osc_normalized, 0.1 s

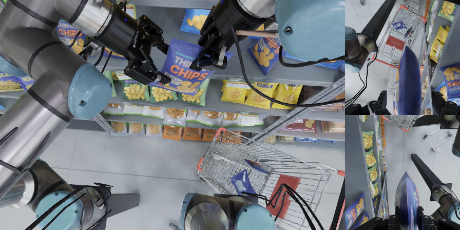R 344 -76 394, -8 40 -91, -100 2 10, 27. L 346 -15 355, -12 -71 -70, 99 -5 -11, 73. Camera 75 -41 840, 31 2 -95, 6 -100 0

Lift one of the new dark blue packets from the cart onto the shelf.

[0.000, 0.000, 0.000, 0.000, 0.000, 0.000, 1.00, -0.001, -0.013, -0.012, 0.000, 0.000, 0.000, -0.59]
